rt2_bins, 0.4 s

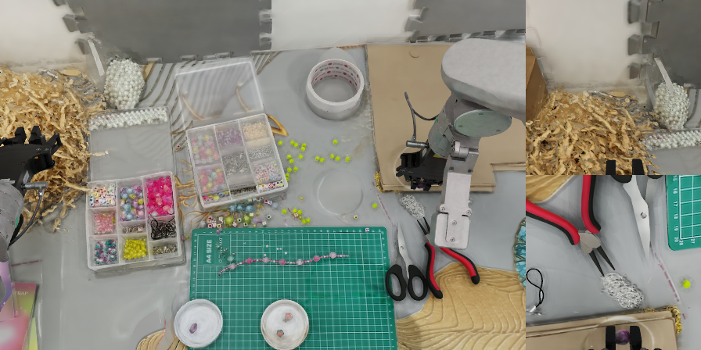R 436 -200 47, 0 2 -100, 22 98 1, 12. L 506 353 162, 87 -1 -50, -1 -100 -1, 13. Camera 114 73 859, 40 -4 -92, -10 -100 0

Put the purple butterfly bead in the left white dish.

0 91 207 128 134 127 110 227 128 128 128 128 128 128 205
